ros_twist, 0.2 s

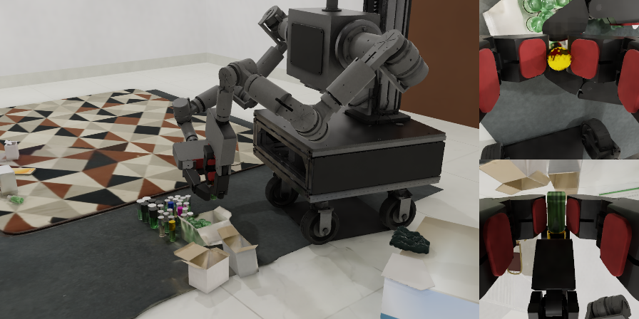R 437 31 190, 0 94 -34, -100 0 1, 29. L 441 28 211, 1 -35 -94, -5 -94 34, 2. Camera 941 1679 947, -32 -88 -34, -94 34 0

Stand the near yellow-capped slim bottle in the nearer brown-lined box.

right_twist: {linear: {x: 0.004, y: -0.033, z: 0.005}, angular: {x: 0.03, y: 0.02, z: -0.01}}
right_gripper: {position: 0.068}
left_twist: {linear: {x: -0.001, y: -0.002, z: 0.003}, angular: {x: 0.00, y: 0.00, z: 0.00}}
left_gripper: {position: 0.000}
